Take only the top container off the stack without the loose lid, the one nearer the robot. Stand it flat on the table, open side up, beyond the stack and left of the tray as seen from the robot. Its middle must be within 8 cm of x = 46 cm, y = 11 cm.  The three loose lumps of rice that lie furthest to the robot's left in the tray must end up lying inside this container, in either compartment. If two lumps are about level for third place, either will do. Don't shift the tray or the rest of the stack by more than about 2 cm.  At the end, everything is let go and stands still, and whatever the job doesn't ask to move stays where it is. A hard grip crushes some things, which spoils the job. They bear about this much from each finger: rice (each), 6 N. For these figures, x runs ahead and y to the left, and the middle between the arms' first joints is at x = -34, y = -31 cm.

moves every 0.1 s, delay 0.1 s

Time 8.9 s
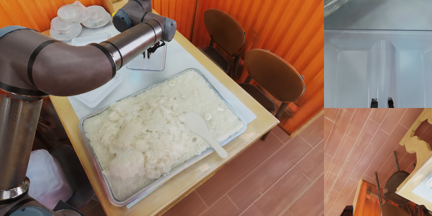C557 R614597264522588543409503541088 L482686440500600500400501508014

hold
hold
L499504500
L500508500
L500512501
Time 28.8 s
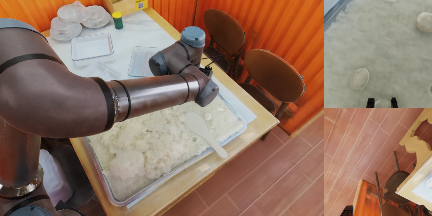C557 R614597264522588543409503541088 L525687380500600500465500406024

L500479500
L494465509
L489451519
L489458519
L491469516
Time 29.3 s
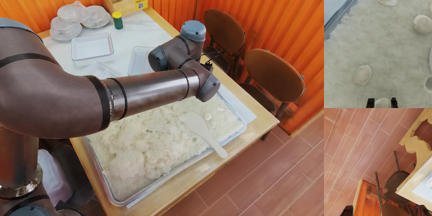C557 R614597264522588543409503541088 L524681382499600500465499406024

L494480510
L497488505
L498493503
L499495502
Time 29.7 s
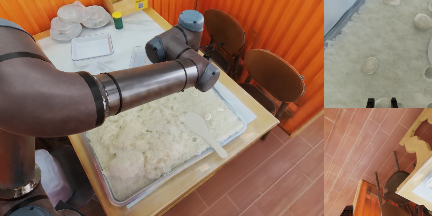C557 R614597264522588543409503541088 L522675384499600500465499406024

L500496502
L500497501
hold
hold
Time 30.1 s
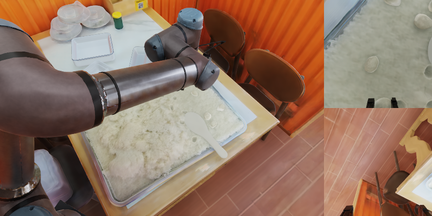C557 R614597264522588543409503541088 L522674385500600500465500406024

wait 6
L495504514500498500500
L479512550500492500500
L454524596500484500500
L457522590500485500500
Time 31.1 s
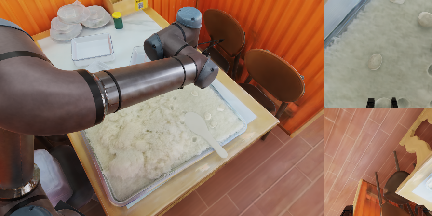C557 R614597264522588543409503541088 L520675389500600500468500405024

L434531615500481500500
L446524587500485500500
L432529596500484500500
L435527583500485500500
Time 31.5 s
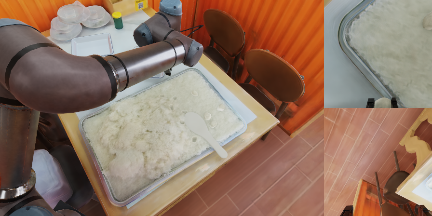C557 R614597264522588543409503541088 L507681413500600500481500402024

L449521562500489500500
L465515540500493500500
L480509522500496500500
L490505511
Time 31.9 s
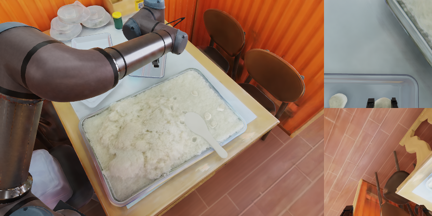C557 R614597264522588543409503541088 L494686428500600500491500400024

L495503505
L497501503
L498501501
hold
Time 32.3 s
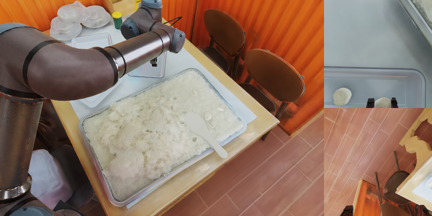C557 R614597264522588543409503541088 L492687430500600500492500400024

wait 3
L501504500
L501509500
L501513500
L501517500
L501518500
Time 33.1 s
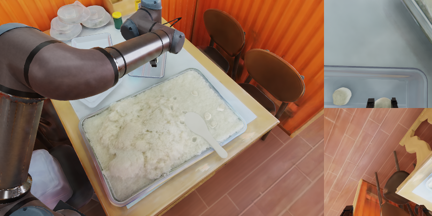C557 R614597264522588543409503541088 L492689431500600500493500400024

L500519500
L500519500
L500518500
L500515500
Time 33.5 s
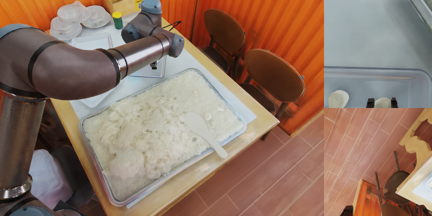C557 R614597264522588543409503541088 L492693431500600500492500400024

L500512500
L500508500500500500520
L500506500500500500520
L501504500500500500520
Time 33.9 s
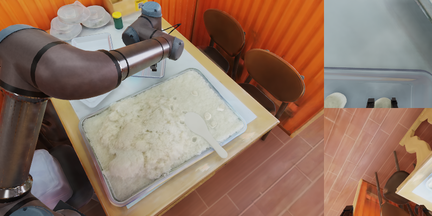C557 R614597264522588543409503541088 L492696431500600500492500400024

L501502500500500500520
L500490500500500500514
L500478500
L506460494
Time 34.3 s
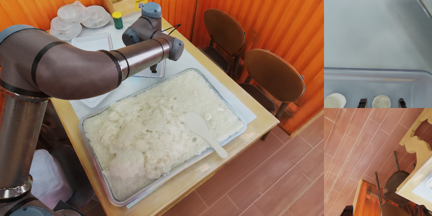C557 R614597264522588543409503541088 L492696430500600500492500400044

L512442489
L512450489
L510463491
L506477495
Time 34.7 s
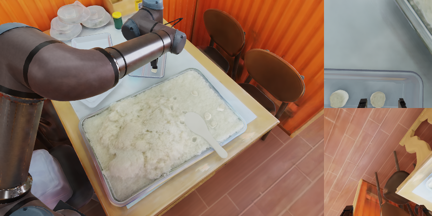C557 R614597264522588543409503541088 L493686429500600500492500400044

L504487497
L503493499
L501498500
hold
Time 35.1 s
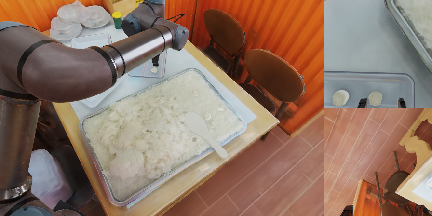C557 R614597264522588543409503541088 L495681427500600500492500400044

L499503501
L499504501
L499504501
L499504501
L499504500
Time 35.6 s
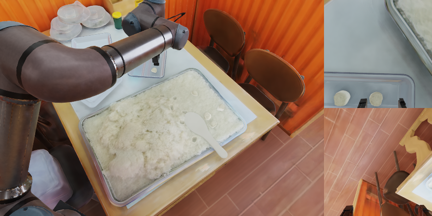C557 R614597264522588543409503541088 L495681428500600501492501400044

L499503500
L499502500
hold
hold
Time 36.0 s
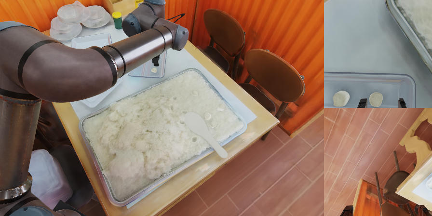C557 R614597264522588543409503541088 L495682428500600500492500400044

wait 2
L511497492500505500500
L538493469500517500500
L572487437500534500500
L602481404500551500500
L588483416500544500500
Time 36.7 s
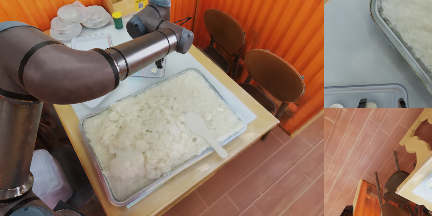C557 R614597264522588543409503541088 L502681422500600500480500402044

L593482400500550500500
L566487425500537500500
L564487419500539500500
L552489430500533500500
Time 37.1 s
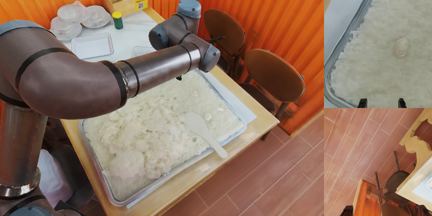C557 R614597264522588543409503541088 L524677401500600499444499417044

L538492448500524499500
L524494465501516499500
L514496481501509499500
L507497490501504499500
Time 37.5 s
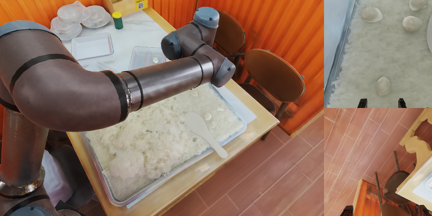C557 R614597264522588543409503541088 L535676388499600499427499431044

L504497495
L503498497
L502498499
hold
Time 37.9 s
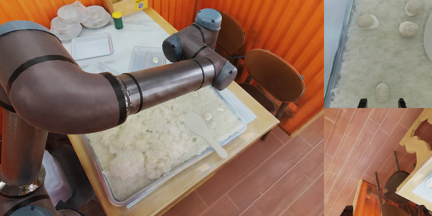C557 R614597264522588543409503541088 L536675386500600500426500433044

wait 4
L500505499
L501509498
L502514497
L502518495
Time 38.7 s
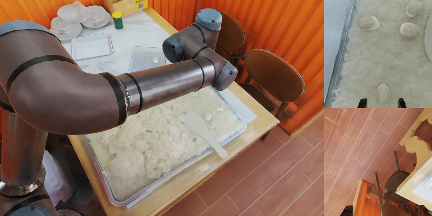C557 R614597264522588543409503541088 L536675386501600501426501433044

L502521495
L502522495
L501523496
L501523497
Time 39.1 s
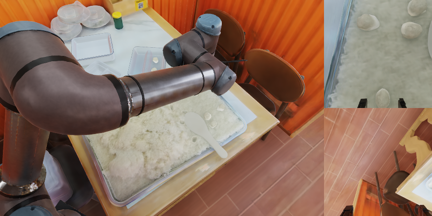C557 R614597264522588543409503541088 L537679385501600501426501433044

L500521498
L500518499
L500514499
L500511499
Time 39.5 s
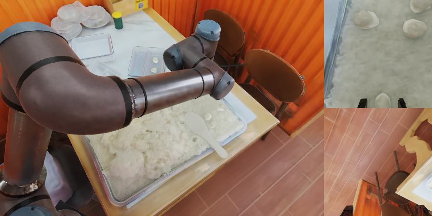C557 R614597264522588543409503541088 L537684385501600501426501433044

L500509499
L500507499
L499506499499500501477
L499505499499500501477
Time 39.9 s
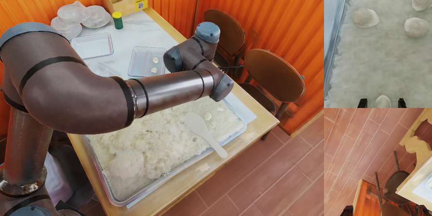C557 R614597264522588543409503541088 L537685385501600501426501433044

L499504499499500501477
L500503499
L500502500500500500484
hold
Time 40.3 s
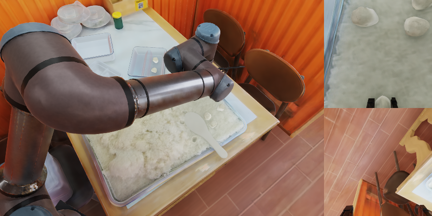C557 R614597264522588543409503541088 L537686384500600500426500433023

L500491500
L500480500
L492466508
L486452516
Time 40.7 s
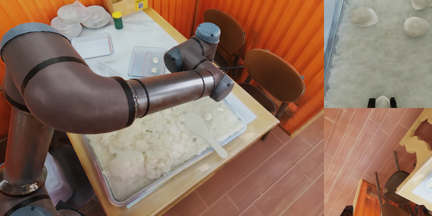C557 R614597264522588543409503541088 L537685384500600500426500433022

L486459516
L488470513
L492481508
L496489505
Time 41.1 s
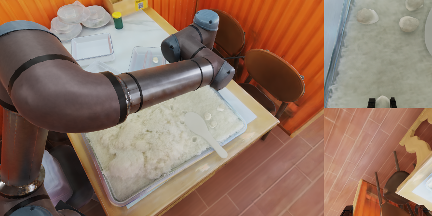C557 R614597264522588543409503541088 L534676387500600500426500433022

L498493503
L499495502
L499496501
L500498501
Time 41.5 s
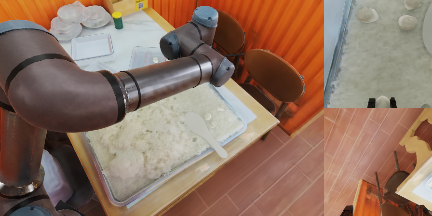C557 R614597264522588543409503541088 L533675388500600500426500433022

hold
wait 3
L491504515500496500500
L467511553500483500500
L429522604500466500500
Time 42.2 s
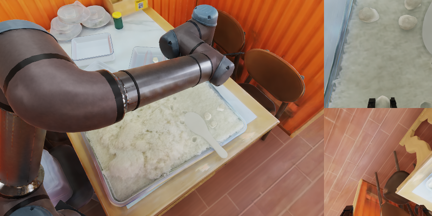C557 R614597264522588543409503541088 L533674390500600500427500432022

L433521596499468500500
L395530627499456500500
L415524596499466500500
L383532614499458500500
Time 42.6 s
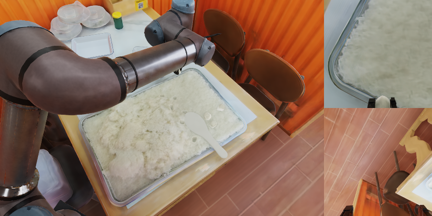C557 R614597264522588543409503541088 L515679413500600500448500415022

L408526584500468501500
L390530589500464501500
L416523564500473501500
L422521554500476500500
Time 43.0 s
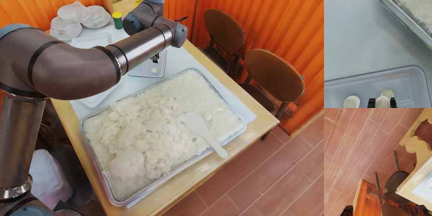C557 R614597264522588543409503541088 L491685435500600500475500403022

L447515535499484500500
L466511522499490500500
L481507511499494500500
L491505505
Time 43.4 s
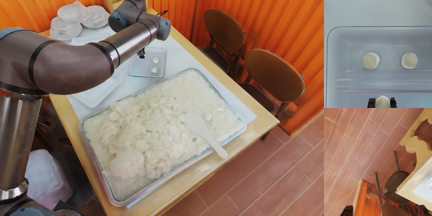C557 R614597264522588543409503541088 L476688445500600500491500400022

L495504502
L498503501
L499502500
hold
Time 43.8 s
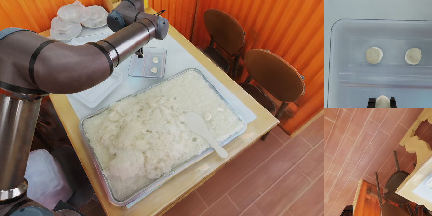C557 R614597264522588543409503541088 L474689446500600500493500400022

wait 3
L500504499
L500509499
L500514499
L500517499
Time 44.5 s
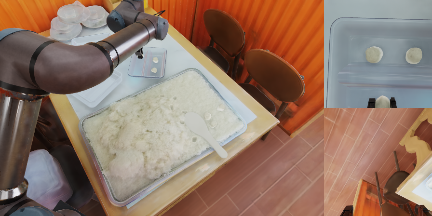C557 R614597264522588543409503541088 L474690446500600500493500400022

L501519499
L501519500
L501518500
L501517500
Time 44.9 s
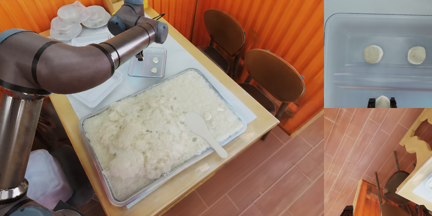C557 R614597264522588543409503541088 L474694446500600500493500400022

L500515500
L500512499
L500509499500500500523
L500506499500500500523
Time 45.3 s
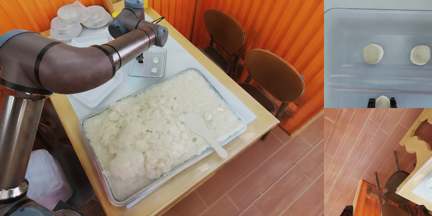C557 R614597264522588543409503541088 L474698446500600500493500400022

L501504500500500500523
L501502500500500500523
L501489500500500500516
L501477500
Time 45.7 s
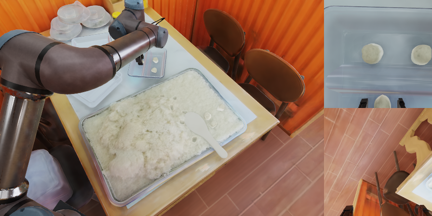C557 R614597264522588543409503541088 L474699446500600500493500400044

L501455500
L501436500
L501421500
L501413500
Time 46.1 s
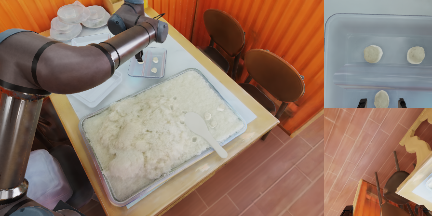C557 R614597264522588543409503541088 L474691446500600499493499400045

L501431500
L501450500
L500470500
L500483500
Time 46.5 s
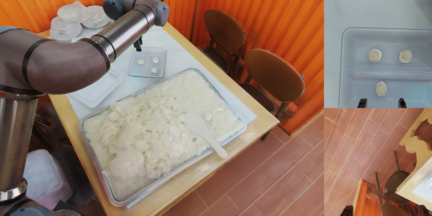C557 R614597264522588543409503541088 L474675446500600499493499400045

L501490500
L501493500
L501495500
L501497500
